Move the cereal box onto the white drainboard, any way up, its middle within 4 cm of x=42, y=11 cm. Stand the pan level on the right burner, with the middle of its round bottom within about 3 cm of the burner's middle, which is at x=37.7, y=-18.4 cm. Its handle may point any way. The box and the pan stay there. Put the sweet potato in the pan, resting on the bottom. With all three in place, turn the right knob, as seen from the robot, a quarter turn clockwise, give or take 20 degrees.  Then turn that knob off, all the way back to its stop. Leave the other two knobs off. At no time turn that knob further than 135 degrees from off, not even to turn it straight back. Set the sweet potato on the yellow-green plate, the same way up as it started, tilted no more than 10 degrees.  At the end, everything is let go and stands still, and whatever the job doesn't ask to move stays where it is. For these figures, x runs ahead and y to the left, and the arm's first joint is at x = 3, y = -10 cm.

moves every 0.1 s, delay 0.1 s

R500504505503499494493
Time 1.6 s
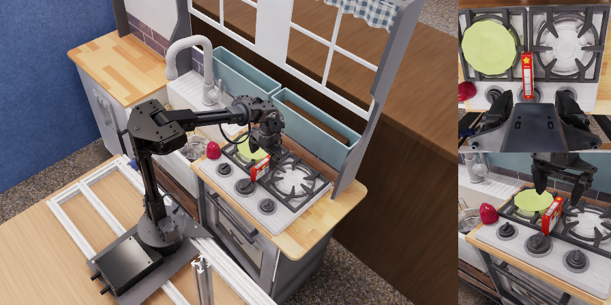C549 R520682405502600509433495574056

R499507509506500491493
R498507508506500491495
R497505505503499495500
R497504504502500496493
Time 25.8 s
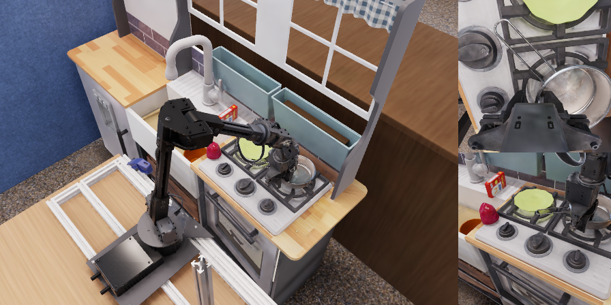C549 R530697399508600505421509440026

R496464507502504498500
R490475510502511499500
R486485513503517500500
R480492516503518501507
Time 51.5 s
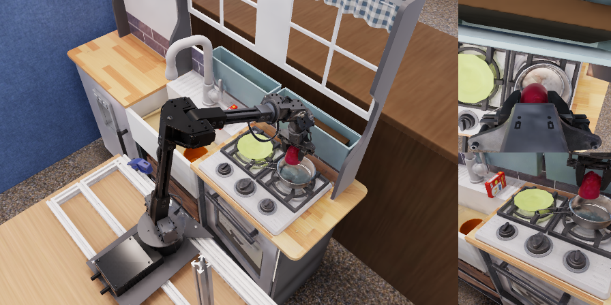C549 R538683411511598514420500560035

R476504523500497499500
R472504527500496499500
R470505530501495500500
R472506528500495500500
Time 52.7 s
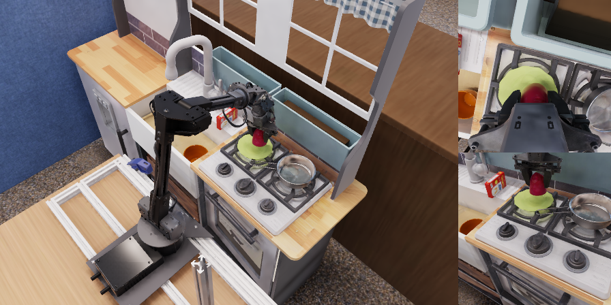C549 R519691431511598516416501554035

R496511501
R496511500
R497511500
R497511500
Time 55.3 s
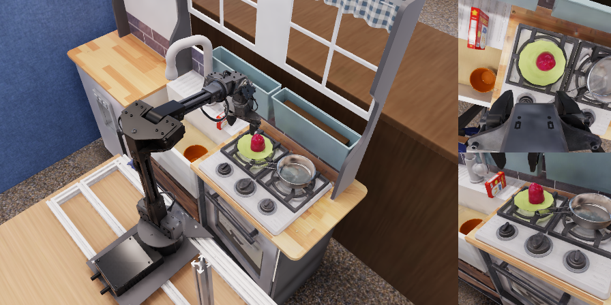C549 R507675424511598516415501553055

R493494495
R493495495
R493494495
R494494495
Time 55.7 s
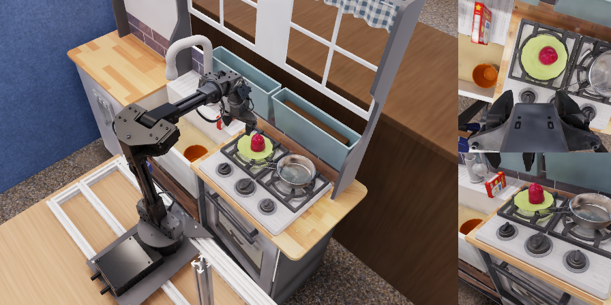C549 R505674423511598516415501553055

R496496496
R498497497
R499498498
R499499498
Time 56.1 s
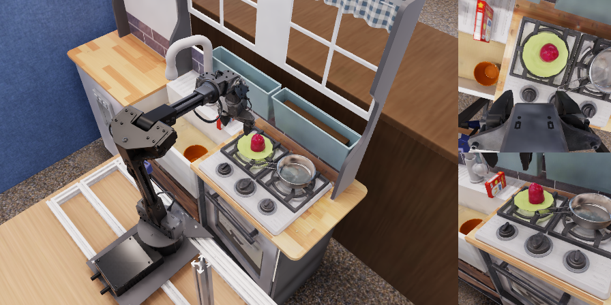C549 R503673422511598516415501553055

R499499498
R499499498
R499499498
hold
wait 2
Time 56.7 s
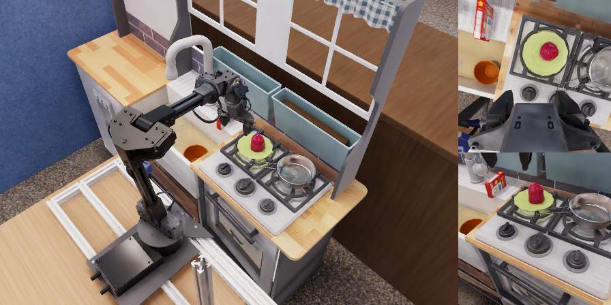C549 R503672421511598515415501553055

hold
hold
hold
hold
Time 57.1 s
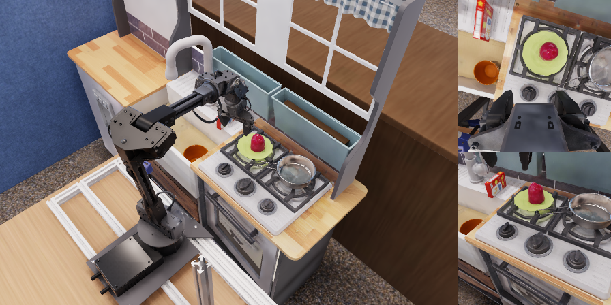C549 R503672421511598515415501553055

hold
hold
hold
hold
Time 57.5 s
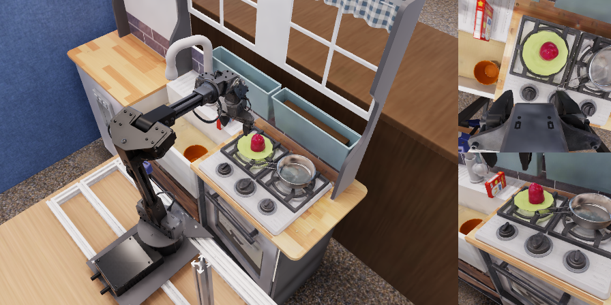C549 R503672421511598515415501553055

hold
hold
hold
hold
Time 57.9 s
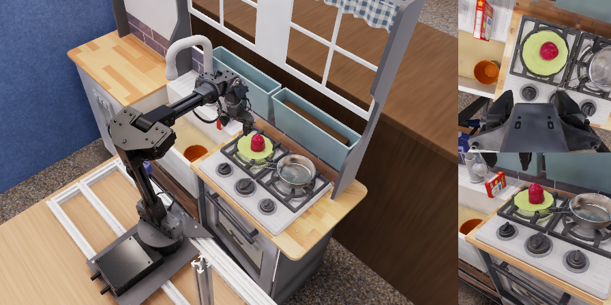C549 R503672421511598515415501553055

done
